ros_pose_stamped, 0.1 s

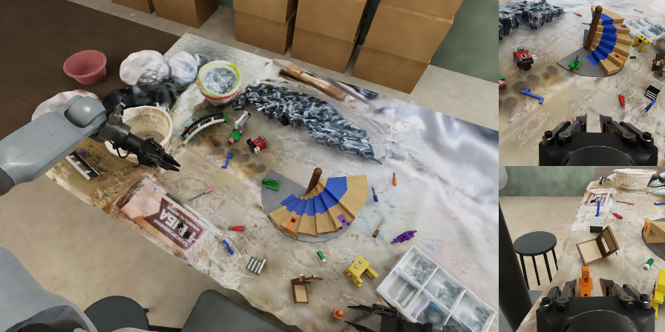R 326 -249 61, -8 86 -50, 100 9 1, 38. L 471 375 167, 19 -75 -63, -86 -44 27, 21. Camera 135 -39 949, 47 23 -85, 44 -90 0
right_pose: {position: {x: 0.3257, y: -0.2489, z: 0.0611}, orientation: {x: -0.582, y: -0.640, z: -0.339, w: 0.368}}
right_gripper: {position: 0.0382}
left_pose: {position: {x: 0.4707, y: 0.3746, z: 0.1669}, orientation: {x: 0.800, y: -0.421, z: 0.287, w: 0.317}}
left_gripper: {position: 0.0212}

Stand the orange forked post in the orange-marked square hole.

right_pose: {position: {x: 0.3199, y: -0.2303, z: 0.0499}, orientation: {x: -0.581, y: -0.641, z: -0.338, w: 0.371}}
right_gripper: {position: 0.0384}
left_pose: {position: {x: 0.4708, y: 0.3745, z: 0.1670}, orientation: {x: 0.800, y: -0.421, z: 0.287, w: 0.317}}
left_gripper: {position: 0.0218}
